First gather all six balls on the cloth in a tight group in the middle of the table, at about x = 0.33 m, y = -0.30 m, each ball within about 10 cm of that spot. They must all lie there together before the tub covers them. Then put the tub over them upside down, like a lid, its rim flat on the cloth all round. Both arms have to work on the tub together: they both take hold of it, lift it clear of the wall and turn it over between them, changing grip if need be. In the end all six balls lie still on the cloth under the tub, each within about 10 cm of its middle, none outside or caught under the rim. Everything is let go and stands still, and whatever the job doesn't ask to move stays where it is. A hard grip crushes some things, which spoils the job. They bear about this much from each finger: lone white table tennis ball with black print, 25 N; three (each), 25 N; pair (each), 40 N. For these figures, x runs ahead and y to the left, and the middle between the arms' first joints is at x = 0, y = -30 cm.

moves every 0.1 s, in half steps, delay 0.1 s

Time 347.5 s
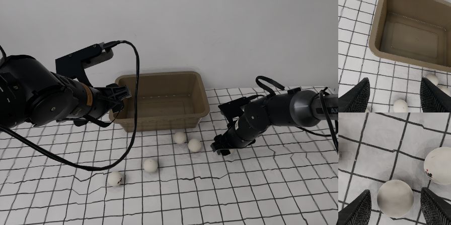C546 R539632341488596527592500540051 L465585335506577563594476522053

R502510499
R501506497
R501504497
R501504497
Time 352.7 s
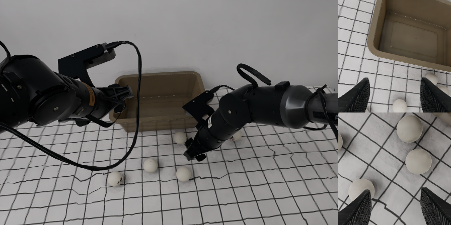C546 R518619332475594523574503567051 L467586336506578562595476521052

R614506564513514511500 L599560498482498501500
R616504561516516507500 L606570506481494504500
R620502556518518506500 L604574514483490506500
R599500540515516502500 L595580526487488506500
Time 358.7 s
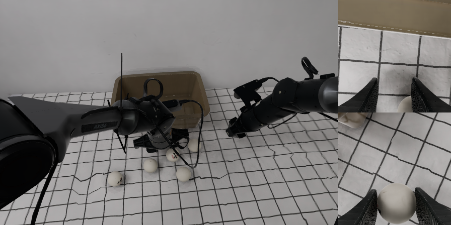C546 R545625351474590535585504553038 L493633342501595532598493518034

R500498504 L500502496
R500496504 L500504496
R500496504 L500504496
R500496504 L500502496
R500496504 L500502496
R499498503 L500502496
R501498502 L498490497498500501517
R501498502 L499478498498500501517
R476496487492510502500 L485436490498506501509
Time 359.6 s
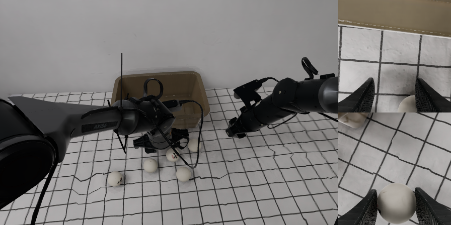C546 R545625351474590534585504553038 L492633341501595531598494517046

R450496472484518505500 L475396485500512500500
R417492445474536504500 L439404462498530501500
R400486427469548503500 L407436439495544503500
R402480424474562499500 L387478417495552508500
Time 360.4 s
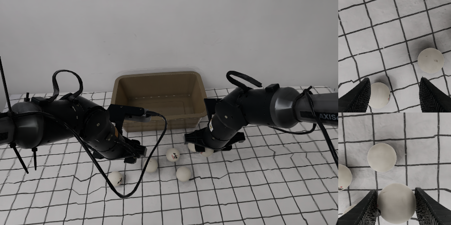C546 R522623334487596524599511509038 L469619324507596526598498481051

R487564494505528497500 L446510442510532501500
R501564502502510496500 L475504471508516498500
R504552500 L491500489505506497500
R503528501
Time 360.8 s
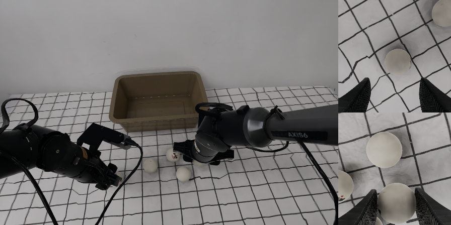C546 R518631331495595530599509488038 L458621312511596527592501460051

R501512502 L501496502
R503506501
R503504501
R503504501
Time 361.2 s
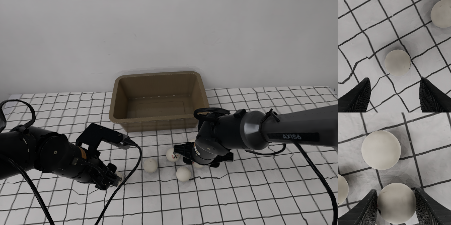C546 R518633331495595531599509487038 L458620313511595528592501460051

R503506501
R503504501
hold
hold
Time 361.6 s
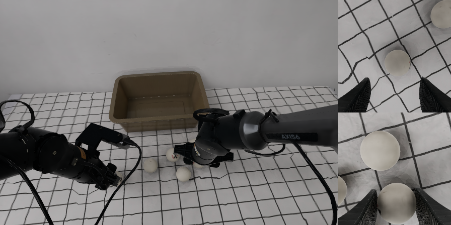C546 R518633331496595531599508488038 L458620313512595529592500460051

hold
R500488496500500500514 L505514504
R500476493500500500514 L507526508
R503430482500500500508 L511540510
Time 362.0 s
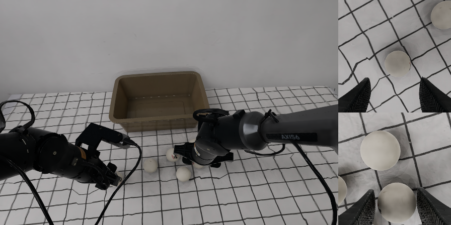C546 R518633331496595531599508488047 L458621313512595529592501461051

R505386474 L512546509
R496368509500500507500 L512548509
R486368550501498513500 L511550510
R486388593503496517500 L510544508
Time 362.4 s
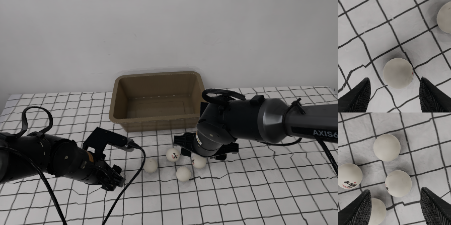C546 R518618330495595531599509488051 L459627315512595529592501461051

R490404616505494516500 L509538506
R501430630504492514500 L507530503
R511448634503490512500 L505524501
R521474635502486511500 L503518498
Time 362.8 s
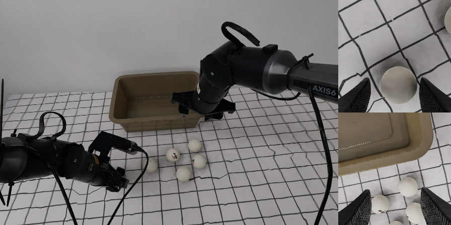C546 R515603350485593534598519492051 L460632317512595530592501462051

R529492637502484511500 L503512498
R540514632501482509500 L504510495
R547528628501480509500 L504508495
R544528600501482509500 L502508496
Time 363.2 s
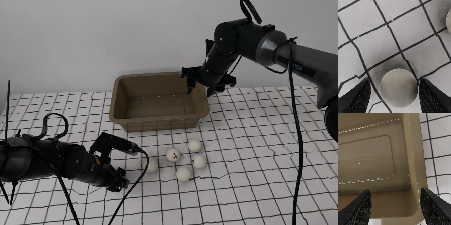C546 R520605373478592533597524499051 L460633317512595530592501461051

R537520573502484508500 L502508496
R520504537501490506500 L502506496
R506490517503494505500
R499484505
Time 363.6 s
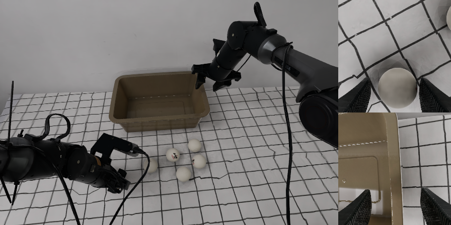C546 R527611384473591530596526506051 L460634317512595529592501461051

R498482504
R500482504
R500482504
R500484504
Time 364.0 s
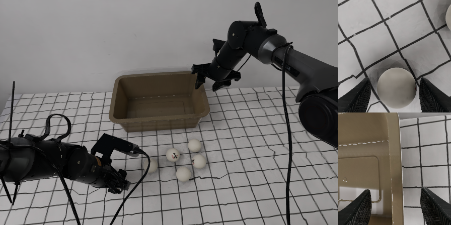C546 R526611384472591530596527507051 L460634316512595529592501461051

R502486503
R501490502
R503492501
R500494500
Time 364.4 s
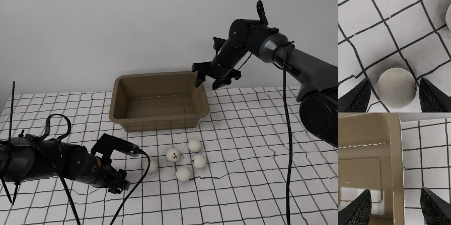C546 R526610385471591531596528507051 L460634316512595529592501461051

hold
hold
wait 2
L500500500500500500495
L500500500500500500495
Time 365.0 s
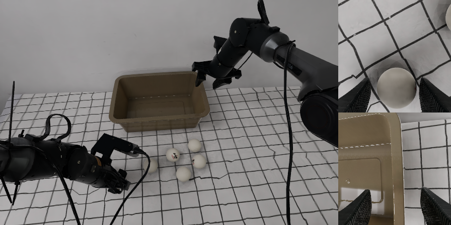C546 R526609385471591531596528507051 L460634316512595529592501461050

L500500500500500500492
L500500500500500500492
L500500500500500500492
L500500500500500500493
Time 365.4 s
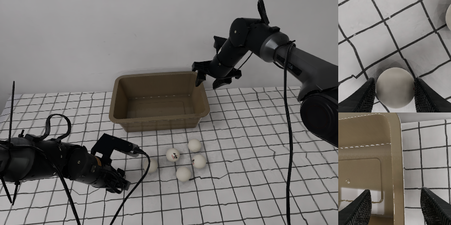C546 R526609385471591531596528507051 L460634316512595529592501461040

L500500500500500500495
hold
L501472502
L504446502500502500506
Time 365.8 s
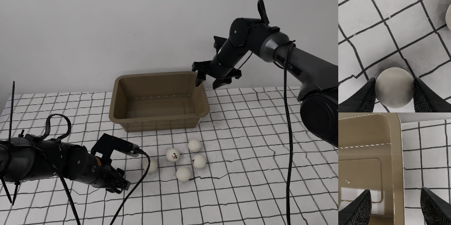C546 R526609385471591531596528507051 L460634316512595529592500461038

L522418505502520503500
L538402509504540507500
L559424509504560511500
L568450508506574513500
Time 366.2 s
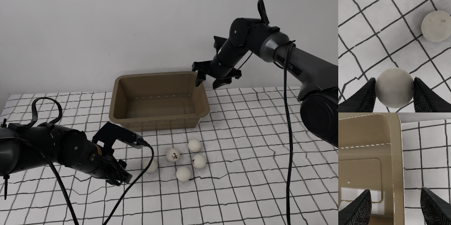C546 R526609385471591531596528507051 L464625317513595528589501454038

L575474504506580513500
L578488502507580512500
L584498496506580510500
L586502495508580509500
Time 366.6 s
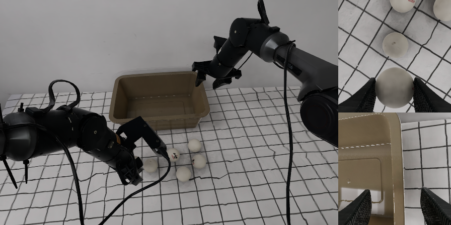C546 R526609385471591531596528507051 L475619319518595525560509421038

L588518491509578506500
L589532488509578506500
L561558493507554503500
L535572500504530500500
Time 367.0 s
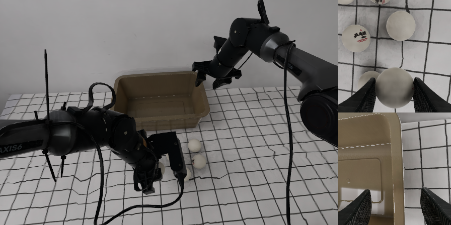C546 R526609385471591531596528507051 L491624317524595518514515402038

L514562503503508498500
L501546502
L500524500
L500508500
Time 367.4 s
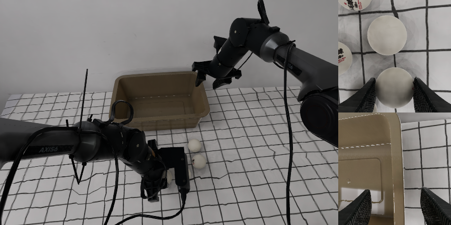C546 R526609385471591531596528507051 L493634318526595517506516402038

hold
hold
hold
L497490495498500501514
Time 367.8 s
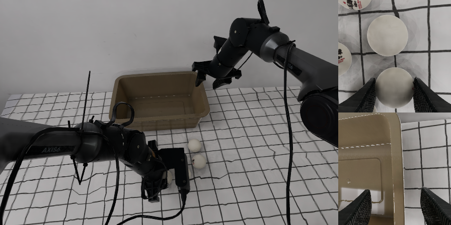C546 R526609385471591531596528507051 L494634318526595518506517402038

L495480496498500501514
L482444490498502501508
L469408488
L442416516493510500500
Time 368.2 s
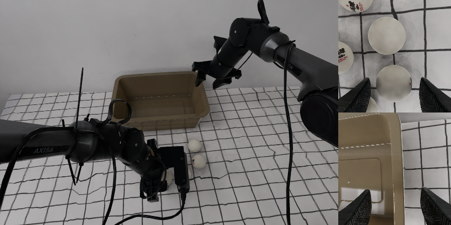C546 R526609385471591531596528507051 L493632317526595518506516402051

L420442549488518500500
L427470558489522497500
L446484546491522494500
L472494524492514495500
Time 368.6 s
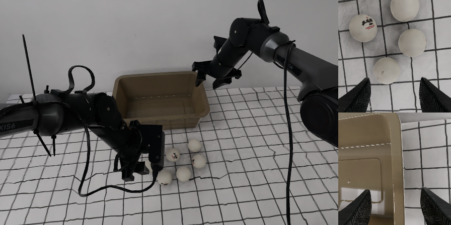C546 R526609385471591531596528507051 L481621324528595511498512401051

L489494509495508496500
L498494501
L500494500
L501494502
